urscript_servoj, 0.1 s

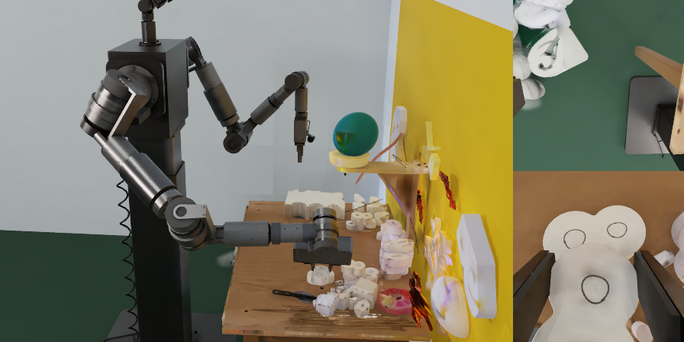R joints 148 -58 -128 -48 86 91 -86, 544 -323 63, 0 61 -79, 100 -1 -1, 38. L joints -116 -88 104 -110 -13 134 -20, 456 410 141, 1 -4 -100, -2 -100 4, 80. Camera 522 -1838 896, -10 93 -34, 99 10 0
servoj([2.5754, -1.0099, -2.2414, -0.8408, 1.5033, 1.5932, -1.4966]) # right
rq_move(132) # right
servoj([-2.0261, -1.5413, 1.8177, -1.9276, -0.2317, 2.3324, -0.3555]) # left
rq_move(0) # left

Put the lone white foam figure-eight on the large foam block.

servoj([2.5443, -1.0468, -2.2385, -0.9586, 1.4772, 1.5532, -1.3605]) # right
rq_move(151) # right
